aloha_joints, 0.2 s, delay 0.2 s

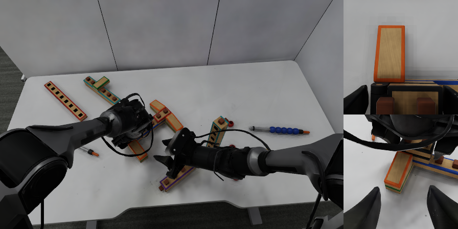R joints 46 104 -37 -23 -33 12, 259 30 103, 42 76 -49, 87 -49 -1, 46. L joints -34 114 -71 28 48 -93, 346 131 54, 28 20 -94, 61 -79 1, 73. Camera -3 8 704, 54 -2 -84, -5 -100 -1
[-0.593, 1.996, -1.232, 0.481, 0.846, -1.622, 0.73, 0.804, 1.808, -0.650, -0.409, -0.570, 0.202, 0.46]

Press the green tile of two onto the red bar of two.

[-0.594, 1.951, -1.265, 0.448, 0.914, -1.574, 0.73, 0.804, 1.808, -0.650, -0.409, -0.570, 0.202, 0.46]
